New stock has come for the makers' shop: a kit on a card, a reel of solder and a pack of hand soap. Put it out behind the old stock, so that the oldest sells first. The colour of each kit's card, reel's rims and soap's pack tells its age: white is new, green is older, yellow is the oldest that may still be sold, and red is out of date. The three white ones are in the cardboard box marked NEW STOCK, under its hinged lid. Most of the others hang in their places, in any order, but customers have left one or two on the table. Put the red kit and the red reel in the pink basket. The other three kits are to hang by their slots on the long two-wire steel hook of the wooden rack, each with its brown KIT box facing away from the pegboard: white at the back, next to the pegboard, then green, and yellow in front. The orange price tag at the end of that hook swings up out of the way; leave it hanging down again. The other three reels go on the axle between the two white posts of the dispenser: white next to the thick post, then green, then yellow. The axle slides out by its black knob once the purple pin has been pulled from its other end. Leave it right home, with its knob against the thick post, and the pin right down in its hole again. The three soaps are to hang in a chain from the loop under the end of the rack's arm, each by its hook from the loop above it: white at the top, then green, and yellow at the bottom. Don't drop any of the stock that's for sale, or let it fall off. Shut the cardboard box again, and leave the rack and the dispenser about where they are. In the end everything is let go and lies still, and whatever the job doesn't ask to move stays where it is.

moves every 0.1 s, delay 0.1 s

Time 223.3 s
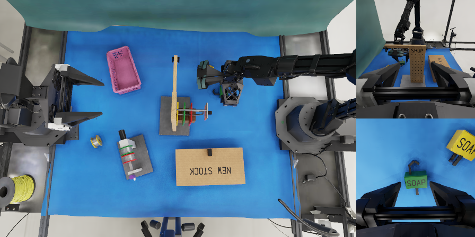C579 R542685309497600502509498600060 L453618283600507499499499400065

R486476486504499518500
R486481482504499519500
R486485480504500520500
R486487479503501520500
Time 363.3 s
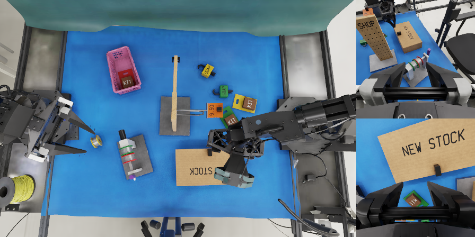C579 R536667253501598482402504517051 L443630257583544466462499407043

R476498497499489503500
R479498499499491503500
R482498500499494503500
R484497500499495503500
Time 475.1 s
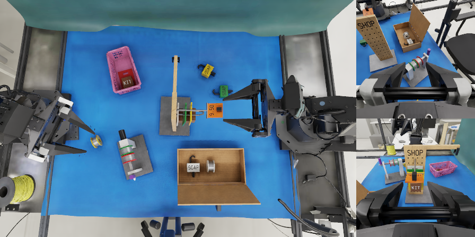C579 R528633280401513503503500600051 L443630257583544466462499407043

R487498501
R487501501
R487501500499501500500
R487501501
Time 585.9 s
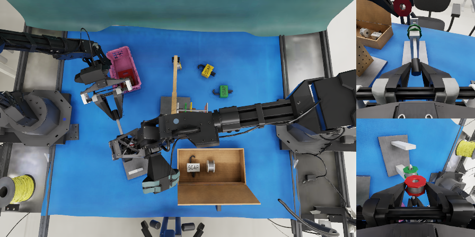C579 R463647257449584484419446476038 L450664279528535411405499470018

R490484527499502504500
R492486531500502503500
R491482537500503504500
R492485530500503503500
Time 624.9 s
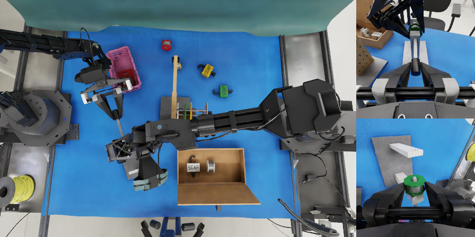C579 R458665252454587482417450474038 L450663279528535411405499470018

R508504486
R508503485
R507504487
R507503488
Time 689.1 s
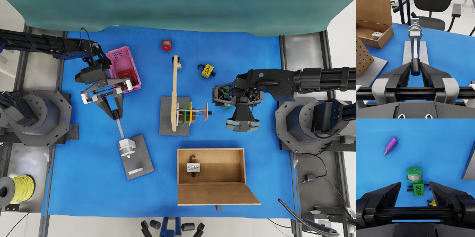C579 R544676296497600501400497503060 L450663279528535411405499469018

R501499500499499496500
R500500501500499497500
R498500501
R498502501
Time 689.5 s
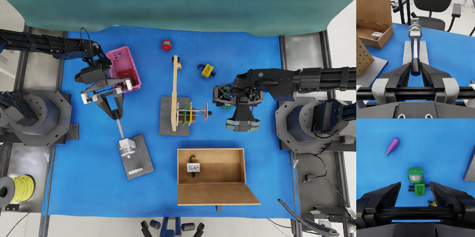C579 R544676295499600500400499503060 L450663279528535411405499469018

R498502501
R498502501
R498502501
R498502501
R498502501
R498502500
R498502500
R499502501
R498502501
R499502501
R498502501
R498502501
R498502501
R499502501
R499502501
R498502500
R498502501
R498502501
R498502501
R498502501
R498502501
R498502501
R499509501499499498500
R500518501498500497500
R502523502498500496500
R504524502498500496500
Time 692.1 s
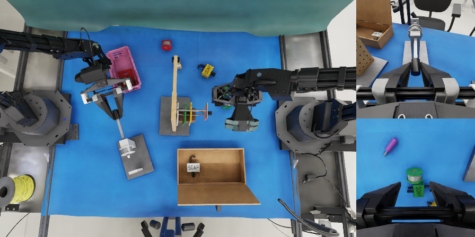C579 R543678296499600499400499503060 L450663279528535411405499469018

R506519500498500496500
R505518499499500496500
R505518499499500496500
R506518499499499496500
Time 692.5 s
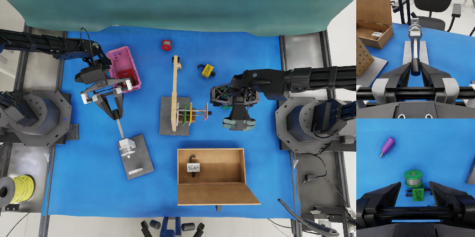C579 R543682296499600499400499504060 L450663279528535411405499469018

R507517498499499496500
R506517498499499496500
R506517499499500496500
R506515499499499496500
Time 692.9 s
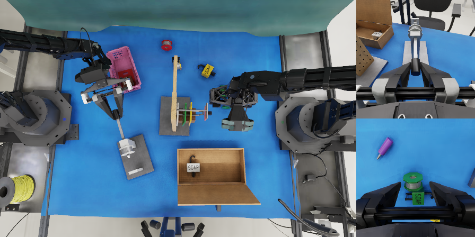C579 R543685296499600498400499504060 L450663279528535411405499469018

R507512499500499496500
R507510498500499496500
R506509499499500496500
R506508499499500496500
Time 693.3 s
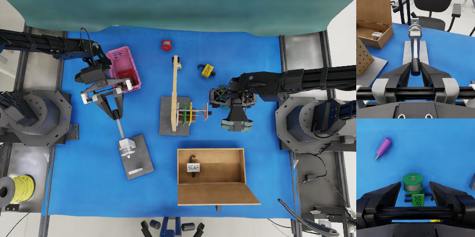C579 R543686296499600499400499503060 L450663279528535411405499469018

R506508499499500496500
R506508499499500496500
R506508499499499497500
R506507499500500497500
R506507499500500496500
R506507499499500496500
R506507499499499496500
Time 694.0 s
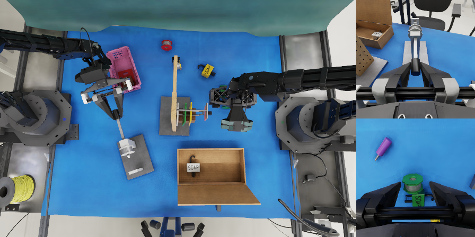C579 R543686296498600499400498504060 L450663279528535411405499469018

R506507499499499496500
R506507499499499496500
R505507499499500497500
R505507499500500497500
R505507499500499496500
R506507499499499496500
R506507499499500496500
R505507499499500497500
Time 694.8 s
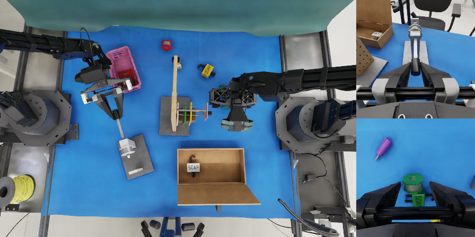C579 R543686296498600498400499504060 L450663279528535411405499469018

R505507499500500497500
R505507499500499497500
R506507499499499496500
R506507498499499496500
R506507498499500496500
R506507499500500496500
R506507499500499496500
R506507499499499496500
R506507498499499496500
R505507498499500497500
R507510498499499497500
R509513498499499497500
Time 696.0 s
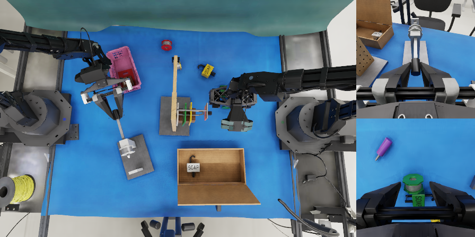C579 R543687296498600498400498504060 L450663279528535411405499469018

R510513498499500497500
R509511498499500496500
R508510499499500496500
R505506500499499496500
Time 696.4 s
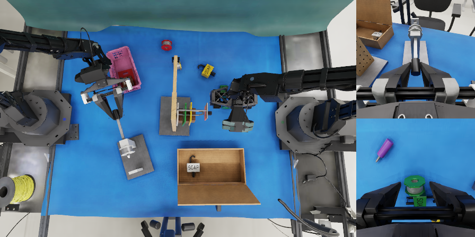C579 R544688296498600498400498504060 L450663279528535411405499469018

R502501501499499496500
R502502501499499496500
R500502501
R500503501
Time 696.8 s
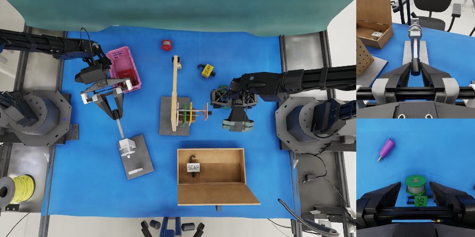C579 R544687296499600498400500503060 L450663279528535411405499469018

R500503501
R500504501
R500504501
R500504501
R500504501
R500504501
R500504501
R500504501
R501504501
R501504501
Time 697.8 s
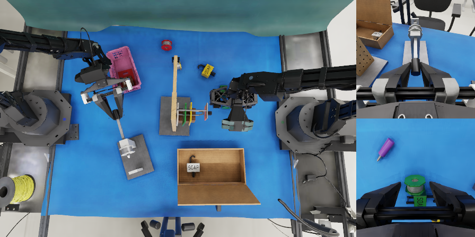C579 R544687296500600497400500503060 L450663279528535411405499469018

R501503501
R501502500
R501502500
hold
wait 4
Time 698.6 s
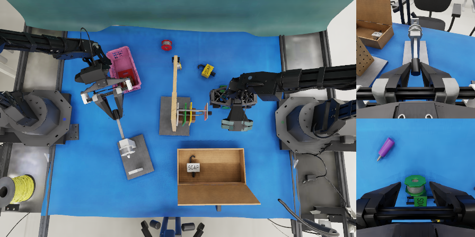C579 R544688296501600497400501503060 L450663279528535411405499469018

hold
R500501500500500500492
R500500500500500500492
R500500500500500500484
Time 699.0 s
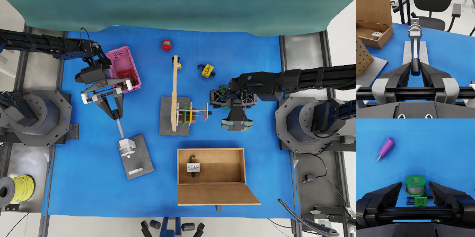C579 R544688296501600497400501503054 L450663279528535411405499469018

R500500500500500500484
R500500500500500500484
R500500500500500500484
R500500500500500500484
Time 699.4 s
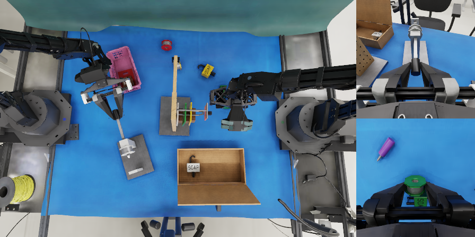C579 R544688296501600497400501503038 L450663279528535411405499469018

R500500500500500500492
R500500500500500500492
R500500500500500500492
hold
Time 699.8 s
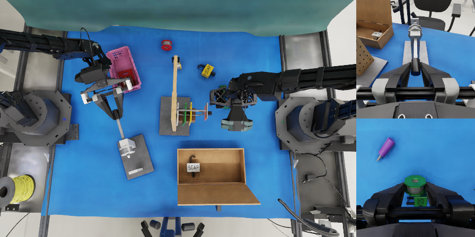C579 R544688296501600497400501503038 L450663279528535411405499469018

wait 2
R494485500499500502490
R488470501498499504490
R476466502497497509490
R467470503495496513490
R463475503495497514490
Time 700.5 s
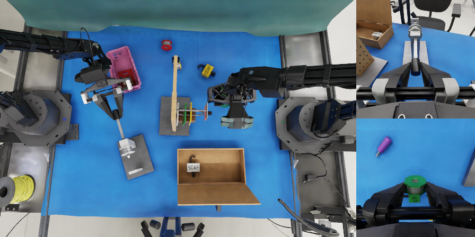C579 R538680297495600493400495498038 L450663279528535411405499469018

R457467503495497516490
R452457503496497518490
R454447501496498517490
R459441500497500516490
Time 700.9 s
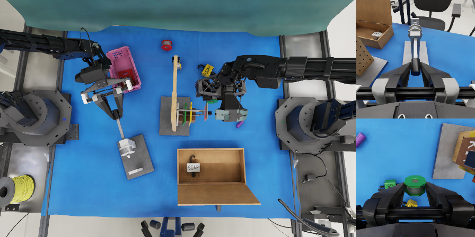C579 R523668298478597488403477495038 L450663279528535411405499469018

R465434495499500514490
R471432491500501513490
R476429485500502512490
R479428481501502511490
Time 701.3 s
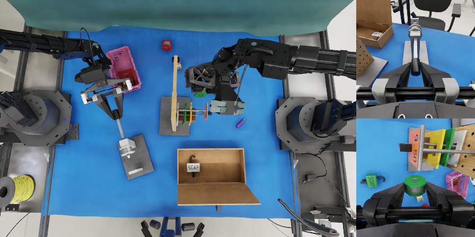C579 R513648296465593487407465497038 L450663279528535411405499469018

R480429477502503511490
R479431474503504512490
R471439468504501514490
R463447463504499517490
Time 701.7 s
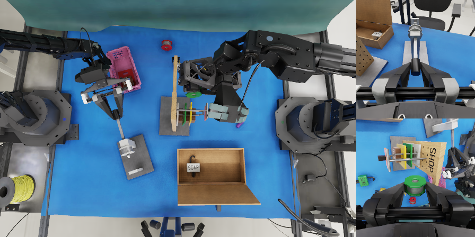C579 R505627288455589492411455499037 L450663279528535411405499469018

R461466464503497515490
R462484468502495512490
R464493471501495510490
R474494481500497508490
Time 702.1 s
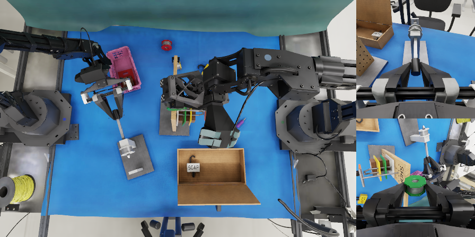C579 R492621277444582492418443492037 L450663279528535411405499469018

R475498478500496506490
R473501476500496505490
R469505470500494504490
R477501476500496504490
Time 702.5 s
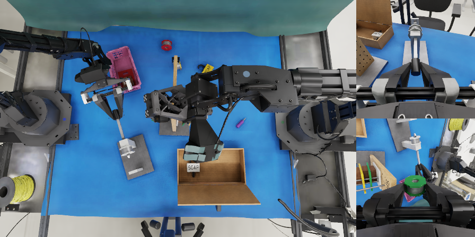C579 R484624270441580490421441487037 L450663279528535411405499469018

R481503475500497501490
R481507473499497499490
R479512467499497496490
R485506474499498498490
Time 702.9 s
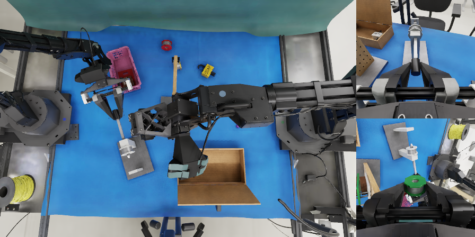C579 R477629262445583488419444484037 L450663279528535411405499469018

R489509476499497497490
R490515477499497496490
R489522475499497495490
R492513478499498497490
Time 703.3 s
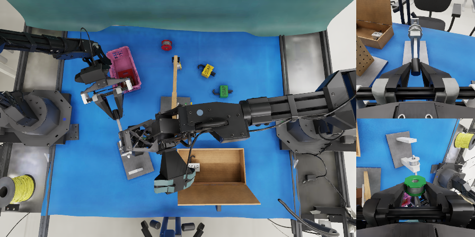C579 R473638255452587487416450480037 L450663279528535411405499469018

R492514480499497500490
R491517483499496501490
R491518484499496502490
R493515485499496502490
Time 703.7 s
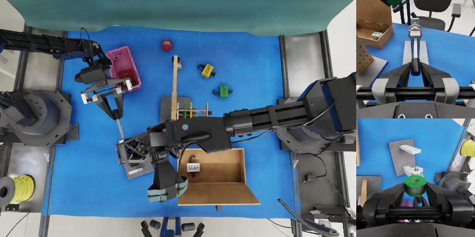C579 R470646250455588485415453477037 L450663279528535411405499469018

R495508487498497502490
R496507490498498501490
R496506491
R496504492
